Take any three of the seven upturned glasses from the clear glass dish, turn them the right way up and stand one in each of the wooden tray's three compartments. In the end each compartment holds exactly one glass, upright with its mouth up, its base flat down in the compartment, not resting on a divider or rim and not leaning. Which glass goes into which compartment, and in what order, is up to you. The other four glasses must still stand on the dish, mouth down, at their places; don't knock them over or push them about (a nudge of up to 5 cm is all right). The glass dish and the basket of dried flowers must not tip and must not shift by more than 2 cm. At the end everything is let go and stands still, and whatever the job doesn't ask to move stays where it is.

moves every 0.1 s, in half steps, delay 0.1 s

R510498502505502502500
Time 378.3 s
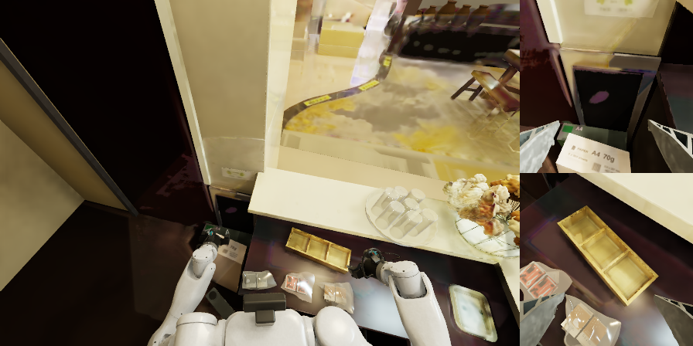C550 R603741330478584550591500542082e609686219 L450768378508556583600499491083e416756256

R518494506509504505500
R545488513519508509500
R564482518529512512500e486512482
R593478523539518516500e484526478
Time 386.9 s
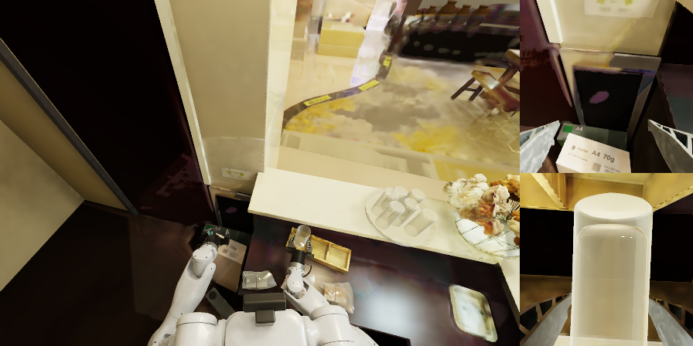C550 R557773374526507596404500526062e593756256 L450768378508556583600499491083e416756256

R502546506
R503542507496500500490
R504532515492500501490
R507528521488500503490
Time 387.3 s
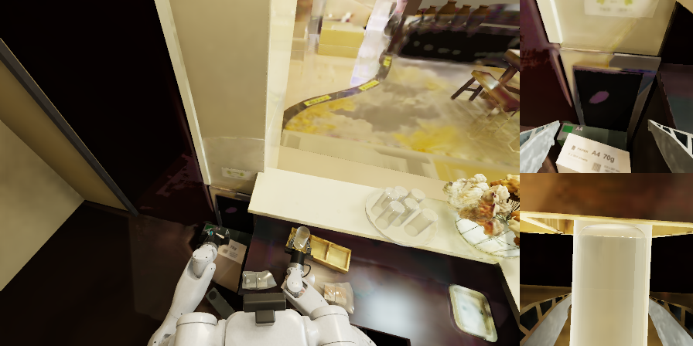C550 R557781375526509596403500526062e591757257 L450768378508556583600499491083e416756256

R508518518493500503490
R507512512496500502490
R504510505
R503508501
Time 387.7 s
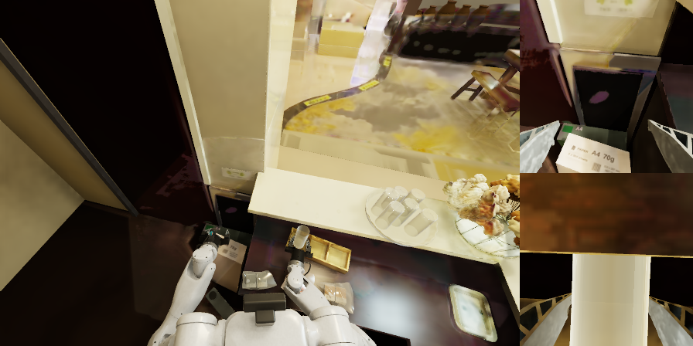C550 R558785378526514596403500526062e590758259 L450768378508556583600499491083e416756256

R500506500500500500522
R500506500500500500522
R500506500498500501518
R499506498
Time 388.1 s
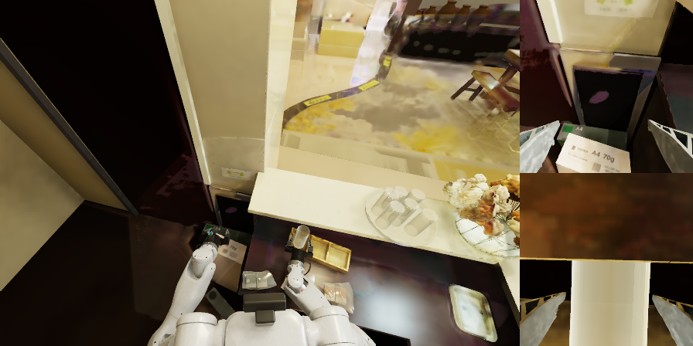C550 R559786379526513596403500526081e590758259 L450768378508556583600499491083e416756256

R499504498
R499504498
R499504498
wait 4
R497490488501500502500
R495480478
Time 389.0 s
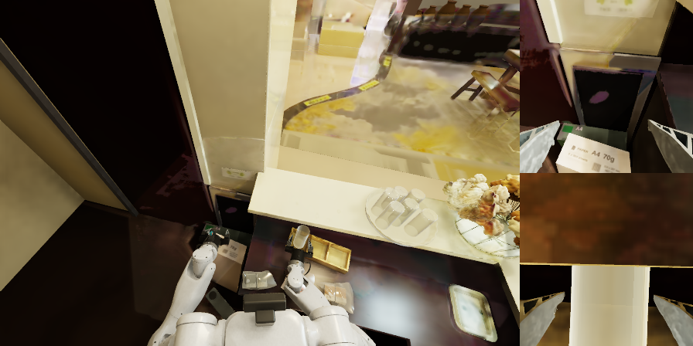C550 R558786378526514596403500526082e591757258 L450768378508556583600499491083e416756256

R493460453504496520500
R491442434509492535500
R510434426514492553500
R530436428515494565500
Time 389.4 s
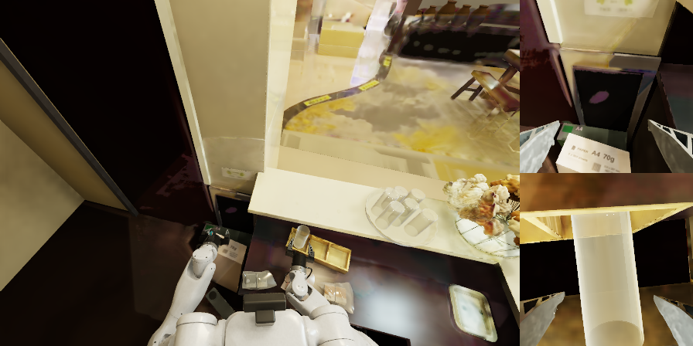C550 R557777368520514597405478522082e597751251 L450768378508556583600499491083e416756256

R570432440519498579500
R596430450521502589500
R619428462523506588500
R632424468525508598500e476418367
